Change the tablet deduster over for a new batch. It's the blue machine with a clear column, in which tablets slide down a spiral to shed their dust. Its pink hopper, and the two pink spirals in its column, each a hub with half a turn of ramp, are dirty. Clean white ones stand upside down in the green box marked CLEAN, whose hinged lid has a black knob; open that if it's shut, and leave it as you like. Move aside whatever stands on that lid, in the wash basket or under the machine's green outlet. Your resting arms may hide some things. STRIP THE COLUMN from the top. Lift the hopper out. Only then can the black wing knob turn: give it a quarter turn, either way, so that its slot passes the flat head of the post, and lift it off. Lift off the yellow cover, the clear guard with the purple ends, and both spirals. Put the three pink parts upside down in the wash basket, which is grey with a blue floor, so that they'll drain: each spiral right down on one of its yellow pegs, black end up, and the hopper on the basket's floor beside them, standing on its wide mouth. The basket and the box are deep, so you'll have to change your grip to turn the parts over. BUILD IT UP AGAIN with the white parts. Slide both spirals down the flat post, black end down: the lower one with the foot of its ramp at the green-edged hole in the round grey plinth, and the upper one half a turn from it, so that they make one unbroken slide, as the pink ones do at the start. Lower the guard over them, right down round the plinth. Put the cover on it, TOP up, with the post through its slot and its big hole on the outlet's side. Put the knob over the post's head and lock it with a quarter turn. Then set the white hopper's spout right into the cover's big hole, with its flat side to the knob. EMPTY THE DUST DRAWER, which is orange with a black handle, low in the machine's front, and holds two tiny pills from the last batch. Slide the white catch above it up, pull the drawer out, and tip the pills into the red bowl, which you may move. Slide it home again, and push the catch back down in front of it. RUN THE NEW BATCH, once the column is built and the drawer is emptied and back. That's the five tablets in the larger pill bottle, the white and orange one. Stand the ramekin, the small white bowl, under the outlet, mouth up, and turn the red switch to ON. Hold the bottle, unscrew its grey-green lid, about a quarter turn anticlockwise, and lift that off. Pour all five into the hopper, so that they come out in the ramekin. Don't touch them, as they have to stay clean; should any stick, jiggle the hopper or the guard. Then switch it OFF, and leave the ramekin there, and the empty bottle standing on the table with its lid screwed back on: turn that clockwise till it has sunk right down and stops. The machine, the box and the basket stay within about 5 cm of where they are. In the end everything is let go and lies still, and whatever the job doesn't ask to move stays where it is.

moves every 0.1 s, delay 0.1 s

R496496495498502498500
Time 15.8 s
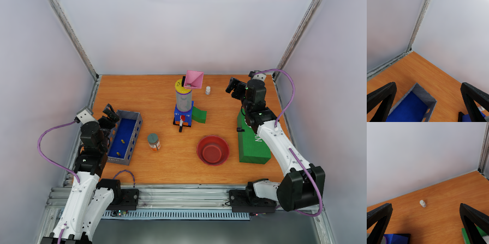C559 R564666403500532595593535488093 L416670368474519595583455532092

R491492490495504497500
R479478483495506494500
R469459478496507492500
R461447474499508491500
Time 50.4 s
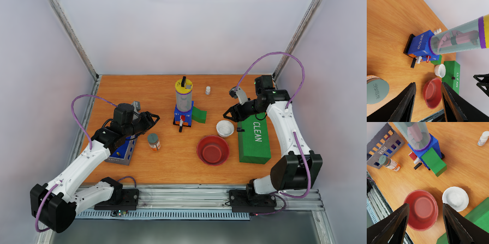C559 R549683373439575525568533565045 L472685367554557562566426510036

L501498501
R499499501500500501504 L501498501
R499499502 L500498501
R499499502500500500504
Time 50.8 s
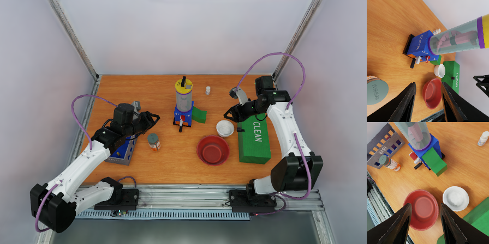C559 R549683372439575526569533565038 L472685368555556562566425509036

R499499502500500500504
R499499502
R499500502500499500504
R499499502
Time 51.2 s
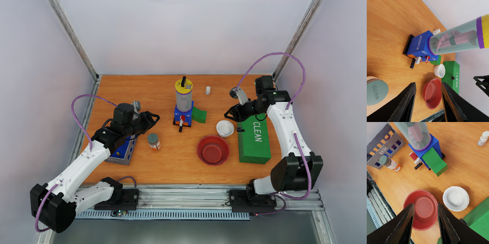C559 R549683372439575526569533565031 L472685368555556562566426509036

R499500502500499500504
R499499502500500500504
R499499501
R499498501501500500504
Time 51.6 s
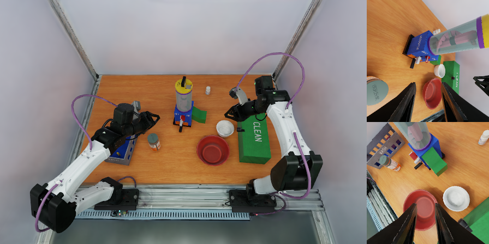C559 R549683373439575525569534564023 L472685368555556562566426509036

R499498501
R500498501501500500504
R500498501501500500504
R500498501
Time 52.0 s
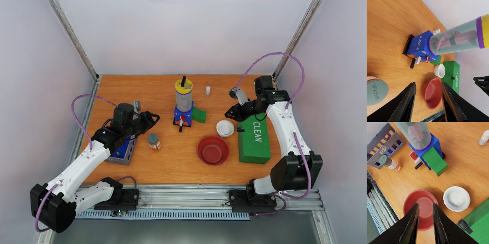C559 R549683373439575525568534565016 L472685368555556562566426509036

R500499501501500500504
hold
R501499501501500500504
R500499500501500500504
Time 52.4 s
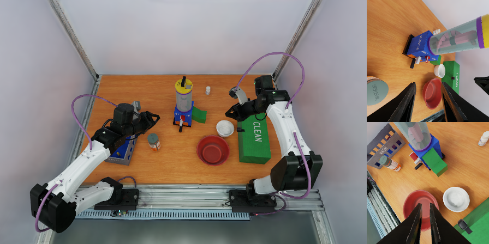C559 R549683373439575525568534565009 L472685368555556562566426509036

hold
R500500500500500500504
hold
R500500499500500500504
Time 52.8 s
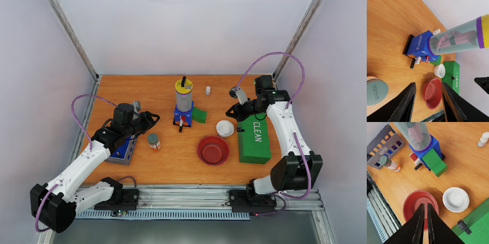C559 R549683373439575526568533565002 L472685368555556562566426509036

R500500499500500500504
hold
R496495502497506493540
R492490504494512485540
R481476510496520476534
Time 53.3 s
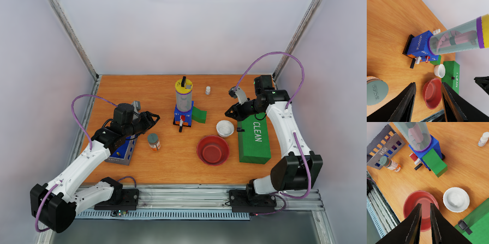C559 R547682373440576526569532564024 L472685368555556562566426509036

R476471514496528470507
R475472518501535469500
R478475521506541470500
R480478524514545474500
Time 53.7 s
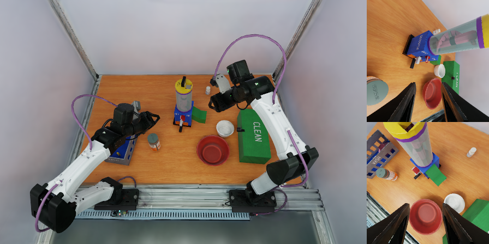C559 R531668377460584536581515556044 L472685368555556562566426509036

R480475527521547478500
R477473529529548486500
R475470531536548493500
R475473530540545501500
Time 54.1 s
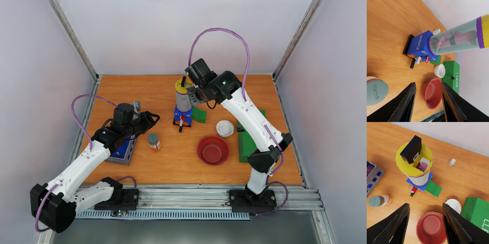C559 R514659381486579559596495529044 L472685368555556562566426509036

R473472530543542507500
R478477527539534509500
R483482524533527509500
R496487518524520505500
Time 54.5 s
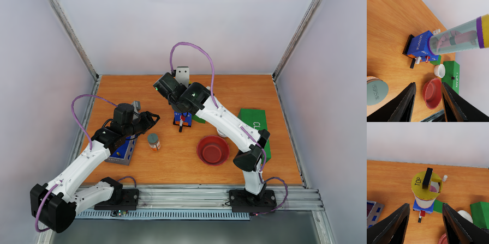C559 R500655386502557582600496500044 L472685368555556562566426509036

R505492514516515501500
R510497511511512498500
R510499508507509496500
R509503507506508495500
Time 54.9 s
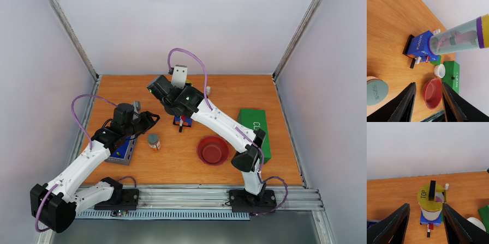C559 R498652388506547588600504491044 L472685368555556562566426509036

R509503505505507495500
R509503505504507495500
R507501504503505496500
R506499503503504497500
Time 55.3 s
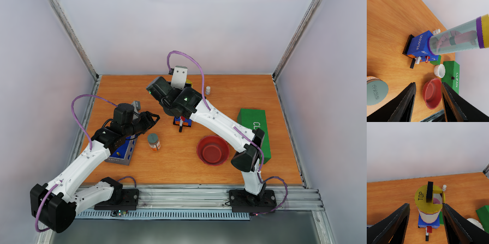C559 R499653389510544589599502488044 L472685368555556562566426509036

R504498501502502498500
R503498500
hold
hold
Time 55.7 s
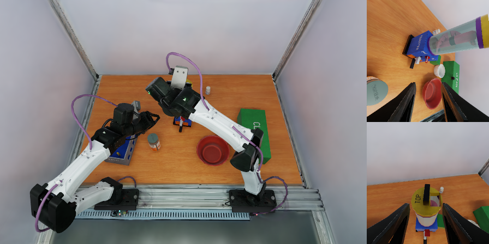C559 R500653390514541590599500484044 L472685368555556562566425509036

hold
hold
hold
hold
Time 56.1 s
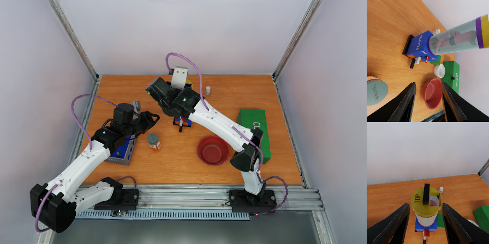C559 R500653390515541590599500484044 L472685368555556562566425509036

hold
R500503508
R500508516500500502500
R502513523
R503516528499501502500
R503516529
